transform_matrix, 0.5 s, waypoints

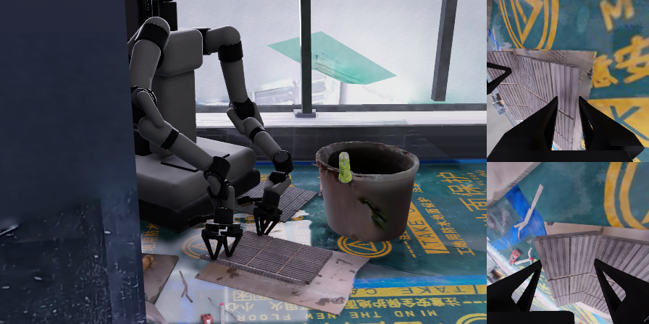R 378 -272 54, 17 -35 -92, -9 93 -36, 90. L 375 -42 24, 6 -56 -83, -9 82 -56, 35. Camera 1237 -1472 878, -51 79 -34, 84 55 0
right matrix: -0.981 -0.094 0.167 0.378 -0.147 0.927 -0.346 -0.272 -0.123 -0.364 -0.923 0.054; gripper: 0.090
left matrix: -0.994 -0.090 0.064 0.375 -0.111 0.821 -0.561 -0.042 -0.002 -0.564 -0.826 0.024; gripper: 0.035

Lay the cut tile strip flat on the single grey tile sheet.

right matrix: -0.982 -0.108 0.157 0.383 -0.134 0.977 -0.166 -0.266 -0.135 -0.184 -0.974 0.046
left matrix: -0.993 -0.093 0.069 0.375 -0.116 0.816 -0.567 -0.046 -0.004 -0.571 -0.821 0.025; gripper: 0.034
